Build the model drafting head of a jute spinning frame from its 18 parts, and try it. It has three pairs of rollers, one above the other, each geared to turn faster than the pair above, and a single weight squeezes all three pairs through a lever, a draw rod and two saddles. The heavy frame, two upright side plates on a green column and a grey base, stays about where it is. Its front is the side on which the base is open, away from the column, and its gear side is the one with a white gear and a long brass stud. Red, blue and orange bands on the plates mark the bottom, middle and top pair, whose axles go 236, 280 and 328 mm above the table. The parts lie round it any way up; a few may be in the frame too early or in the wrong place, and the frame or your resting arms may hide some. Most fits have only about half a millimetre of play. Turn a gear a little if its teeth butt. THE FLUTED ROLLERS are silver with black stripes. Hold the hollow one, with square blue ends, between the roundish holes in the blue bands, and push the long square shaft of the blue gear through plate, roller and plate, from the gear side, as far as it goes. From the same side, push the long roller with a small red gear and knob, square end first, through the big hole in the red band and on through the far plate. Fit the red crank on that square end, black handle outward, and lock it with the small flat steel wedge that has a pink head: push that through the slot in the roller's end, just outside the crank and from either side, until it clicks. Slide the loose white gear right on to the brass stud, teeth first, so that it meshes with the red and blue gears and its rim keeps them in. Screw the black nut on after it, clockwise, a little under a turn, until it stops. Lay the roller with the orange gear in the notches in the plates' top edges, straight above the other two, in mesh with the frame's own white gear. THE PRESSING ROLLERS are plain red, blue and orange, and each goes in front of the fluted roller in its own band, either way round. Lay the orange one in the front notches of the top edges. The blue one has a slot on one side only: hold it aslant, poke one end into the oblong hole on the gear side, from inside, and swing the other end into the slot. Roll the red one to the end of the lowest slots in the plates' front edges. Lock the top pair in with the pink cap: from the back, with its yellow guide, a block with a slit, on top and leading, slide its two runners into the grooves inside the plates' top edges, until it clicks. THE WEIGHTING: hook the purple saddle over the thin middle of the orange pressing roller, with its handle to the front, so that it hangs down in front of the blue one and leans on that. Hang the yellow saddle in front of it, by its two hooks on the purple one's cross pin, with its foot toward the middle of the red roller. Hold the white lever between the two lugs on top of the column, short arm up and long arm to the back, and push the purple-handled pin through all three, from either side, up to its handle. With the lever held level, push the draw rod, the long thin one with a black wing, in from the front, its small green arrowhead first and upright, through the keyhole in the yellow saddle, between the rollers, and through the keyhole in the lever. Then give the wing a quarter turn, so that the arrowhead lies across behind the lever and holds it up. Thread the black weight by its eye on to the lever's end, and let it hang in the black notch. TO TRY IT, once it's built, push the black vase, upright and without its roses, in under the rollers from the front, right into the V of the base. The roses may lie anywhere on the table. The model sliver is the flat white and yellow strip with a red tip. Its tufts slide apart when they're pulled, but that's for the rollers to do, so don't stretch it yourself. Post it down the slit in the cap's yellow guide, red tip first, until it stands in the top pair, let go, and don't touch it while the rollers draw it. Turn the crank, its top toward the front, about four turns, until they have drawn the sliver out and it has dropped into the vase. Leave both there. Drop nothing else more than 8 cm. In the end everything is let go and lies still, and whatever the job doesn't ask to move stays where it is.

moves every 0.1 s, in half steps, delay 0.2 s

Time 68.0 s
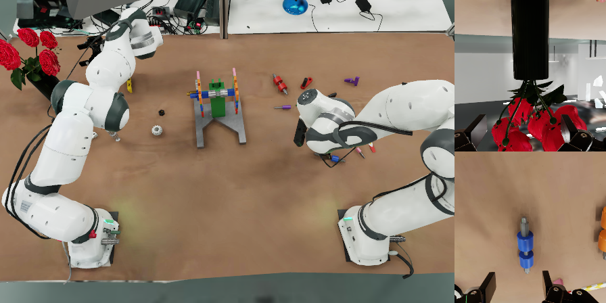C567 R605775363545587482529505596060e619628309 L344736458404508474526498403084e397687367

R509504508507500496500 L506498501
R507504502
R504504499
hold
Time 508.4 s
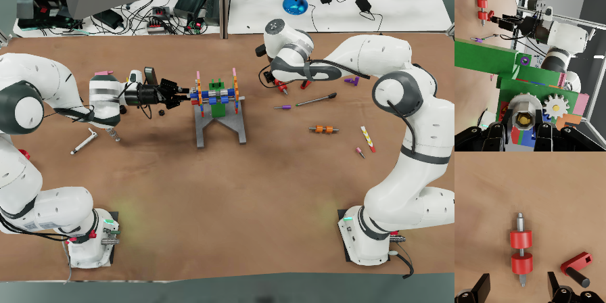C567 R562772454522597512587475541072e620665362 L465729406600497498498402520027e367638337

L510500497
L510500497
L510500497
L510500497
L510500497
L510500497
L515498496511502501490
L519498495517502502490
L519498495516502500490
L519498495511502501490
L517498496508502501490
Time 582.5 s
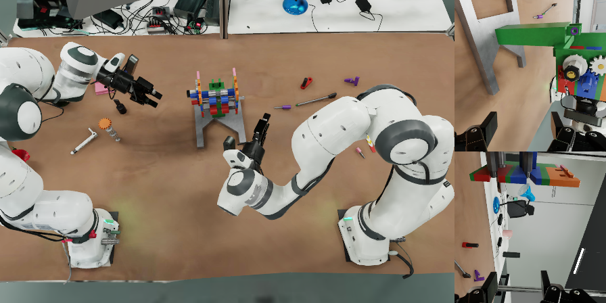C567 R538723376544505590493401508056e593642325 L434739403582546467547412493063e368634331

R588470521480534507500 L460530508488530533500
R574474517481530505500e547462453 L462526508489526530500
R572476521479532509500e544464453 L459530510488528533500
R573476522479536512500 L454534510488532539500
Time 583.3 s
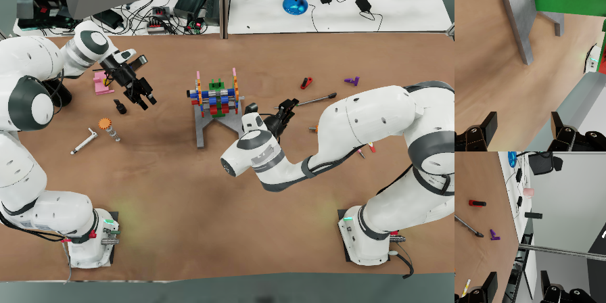C567 R562717386569525567509404526056e606633317 L424746401553562443568428485063e371640340

R555486532480538519500 L456530516488530539500
R562490540479542525500 L446532514487534544500
R567490549479544528500 L442534517489536546500
R561494551480546532500 L442536517489536546500
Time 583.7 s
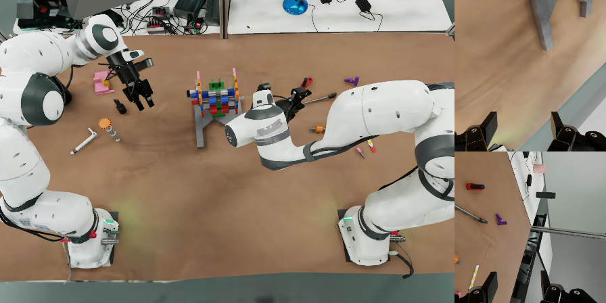C567 R572715392578535552522407529056e610631316 L419749401534566433576439479063e374645346

R554496546480546532500 L443536519488536549500
R547502547484544534500 L443534519488536549500
R541506546484544534500 L444532520488536549500
R538516552485544536500 L443532522490536547500
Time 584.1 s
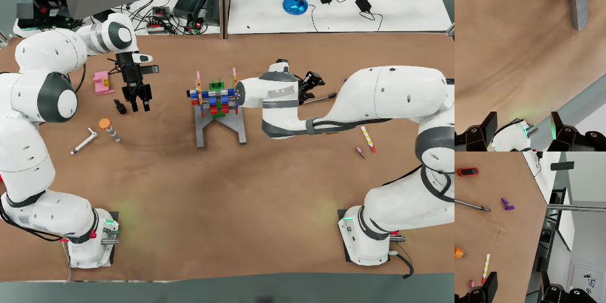C567 R583714402581549532542413527056e614631318 L412754400508566425582453468063e379652352

R535524557485544538500 L441532523490536547500
R530534561486544540500 L440532521490536547500
R524540563488544541500 L439532520490536547500
R518544563490544542500 L440530519491536549500
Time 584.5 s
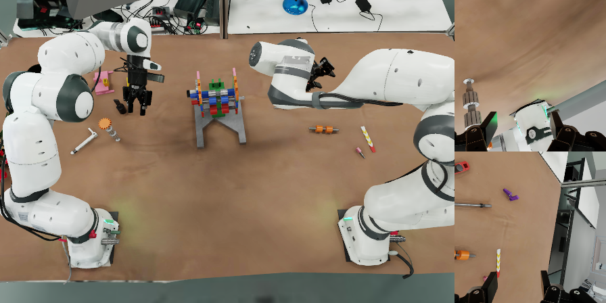C567 R592715410577562514560422518056e618632323 L405759400482560422583467455063e385660358

R514546564493546542500 L443526519491536549500
R507550562496546542500 L446522516491536549500
R504554561498548541500e525538570 L449520517491536549500
R501560564500546541500e525542570 L449518514493536548500
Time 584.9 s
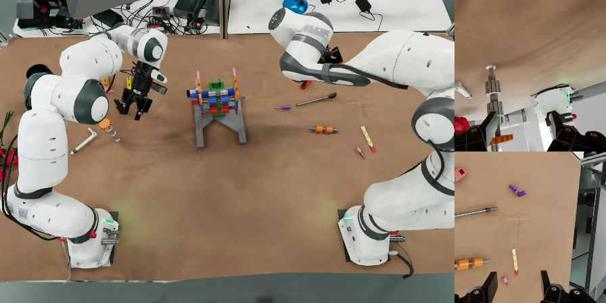C567 R598719421566575500575434506056e622635331 L397763399457548424580481443063e392668361

R499564568502546540500 L448518512493536548500
R488552549500534528500 L460510515497526537500
R483556548502534530500 L460506508497522531500
R480564551501538533500 L456504500499520527500
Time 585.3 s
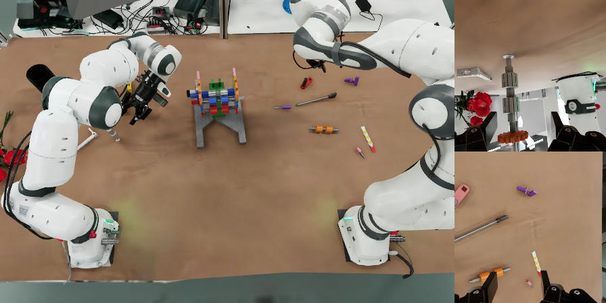C567 R603726431551586492585448488056e626639338 L391767398437534430572492431063e398674362

R479554538500532528500 L461498504499516521500
R482562544502534530500 L470494504501512517500
R478570549503536531500 L478492511503508513500
R475558536502530524500 L483492514505508509500
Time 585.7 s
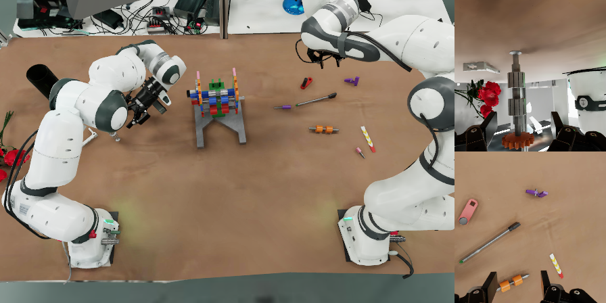C567 R603732439539591489588459474056e629643343 L387769396431527433568495427063e401676362

R475568539502532527500 L483492514505508509500
R469576541504536530500 L486492514505508509500
R470564530503530526500 L486492514504508507500
R472572531505534527500 L486492514504508507500
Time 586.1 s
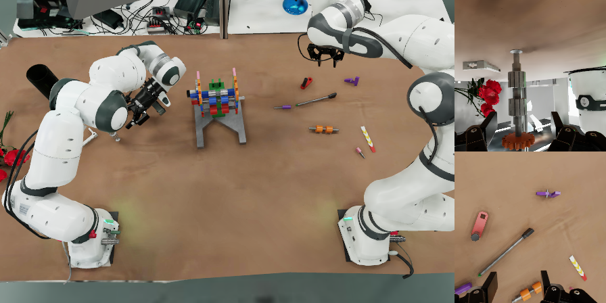C567 R602740446527596490587471460056e632646347 L387769396430527433568496427063e401676362

R467580532506536529500 L486492514504508507500
R468566521505530525500 L486492514504508507500
R467578517502528522500 L486492514504508507500
R463586515502526522500 L488494510504506507500
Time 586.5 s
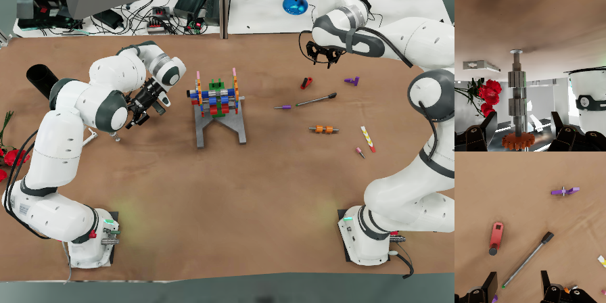C567 R600749453515599495583484447056e635650350 L387768397430526434568497427063e401676362

R460588515502526522500 L494496505502504506500
R461588509501524520500e502532527 L497498503
R466580503498522517500e499528524
R470568499499518514500
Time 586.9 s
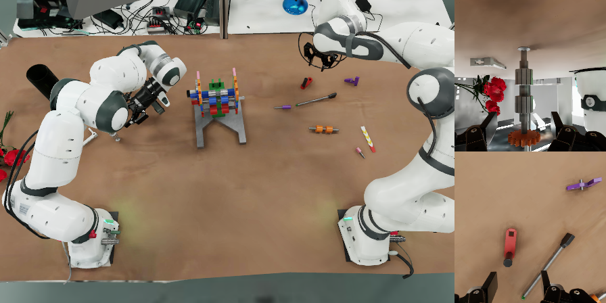C567 R597759457507600499579494438056e637653353 L386768398428526436566499425063e401676361

R469558494498516510500
R470544492496512508500
R473540489495510507500
R475538489495510507500
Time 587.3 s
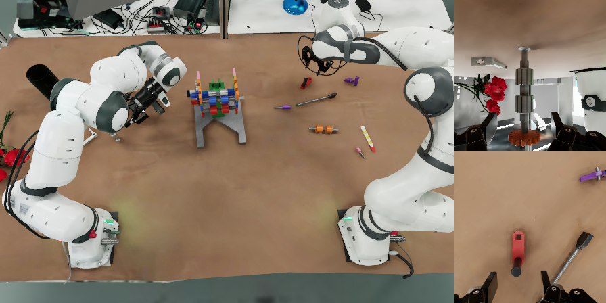C567 R596766458502600501575499434056e637655355 L385768398427525436566499425063e401676361

R478540489495510507500
R480542488495510507500
R480544488494508505500
R480542488494508505500
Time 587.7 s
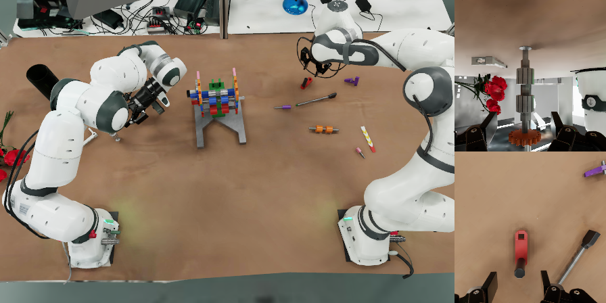C567 R595768459501600503574501433056e637656356 L385768398427525436566500425063e401676361

R480536488494508505500
R480530488494506505500
R483526488493506504500
R483524488493506504500
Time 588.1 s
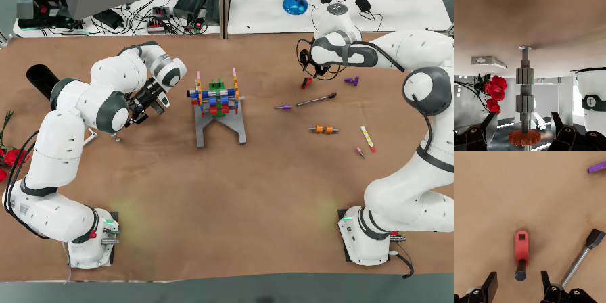C567 R594770459500600503573502432056e638656356 L385768398427525436566500425063e401676361

R483522488493506504500
R483522488493506504500
R483522488493506504500
R483522488493506504500
R484520490493504504500
R489516493494504502500
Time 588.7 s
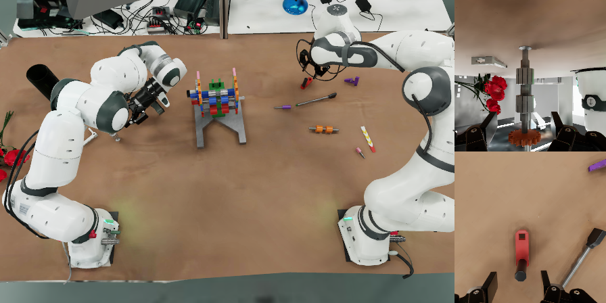C567 R594771458499600502572502431056e638657357 L385768398427525436566500425063e401676361

R495506497
hold
R500496503
R500496503
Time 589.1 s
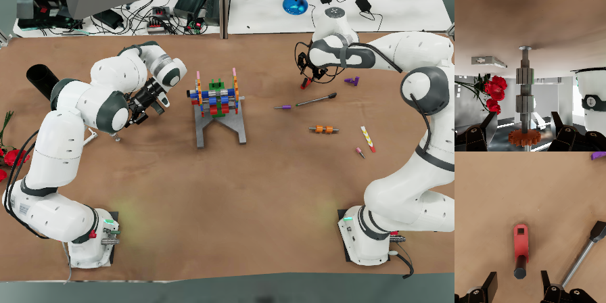C567 R592774457499600500572501430056e637658357 L385768398427525436566500425063e401676361

R500496503
R500496503
R500496503
hold
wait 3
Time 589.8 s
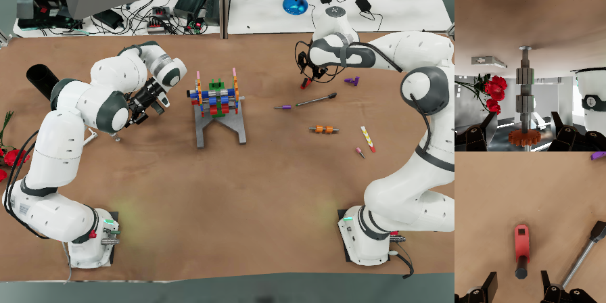C567 R592773458498600500571501430056e637658357 L385768398427525436566500425063e401676361

hold
hold
hold
hold
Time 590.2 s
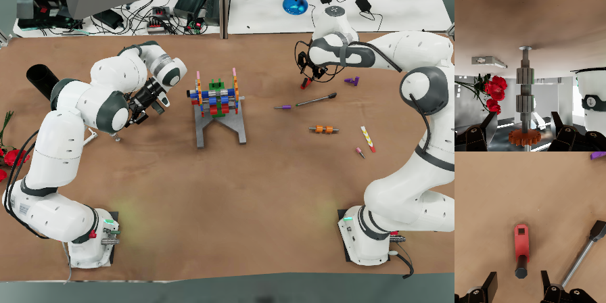C567 R592773457499600500571501430056e637659358 L385768398427525436566500425063e401676361

hold
R500520500
R500540497
R500556497
R498562501
R498556507
R501546510
R502534512507498499500
